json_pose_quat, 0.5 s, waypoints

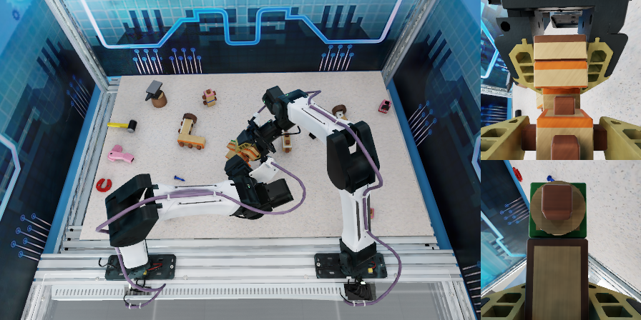R 308 6 145, -36 79 -50, -25 -59 -77, 31. L 256 6 160, 89 16 -42, -26 -59 -77, 53. Camera -165 -2 933, 49 1 -87, -1 -100 -2
{"right": {"position": [0.308, 0.006, 0.145], "rotation": [0.450, -0.865, 0.027, 0.221], "gripper": 0.031}, "left": {"position": [0.256, 0.006, 0.160], "rotation": [0.301, -0.770, 0.342, -0.446], "gripper": 0.053}}

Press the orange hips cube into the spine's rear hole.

{"right": {"position": [0.309, 0.006, 0.145], "rotation": [0.449, -0.865, 0.031, 0.222], "gripper": 0.018}, "left": {"position": [0.256, 0.006, 0.161], "rotation": [0.296, -0.772, 0.339, -0.449], "gripper": 0.040}}
